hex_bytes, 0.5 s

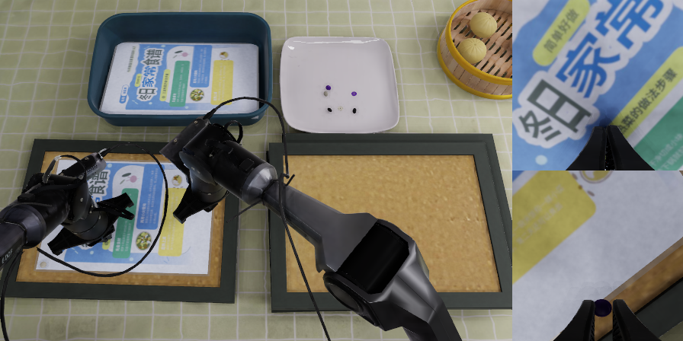R -83 813 314, -10 99 7, 66 1 75, 9. L -266 841 261, 0 100 7, 81 -4 59, 0. Camera 866, 0 91 41, 100 0 0

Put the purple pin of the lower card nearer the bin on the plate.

8ECA946F87C192893EFFF800800800800800800FFF
